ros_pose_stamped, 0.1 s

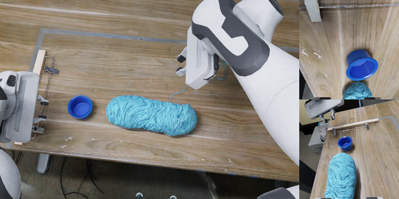R 524 -21 269, -18 61 -77, 97 0 -22, 34. L 398 370 145, 17 -61 -77, 98 0 22, 32. Camera 108 24 1040, 37 4 -93, 10 -100 0
right_pose: {position: {x: 0.5238, y: -0.0211, z: 0.2686}, orientation: {x: -0.691, y: -0.639, z: -0.152, w: 0.303}}
right_gripper: {position: 0.0338}
left_pose: {position: {x: 0.3978, y: 0.3704, z: 0.1449}, orientation: {x: 0.689, y: 0.642, z: -0.153, w: 0.300}}
left_gripper: {position: 0.0319}

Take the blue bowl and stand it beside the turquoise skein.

finished: true
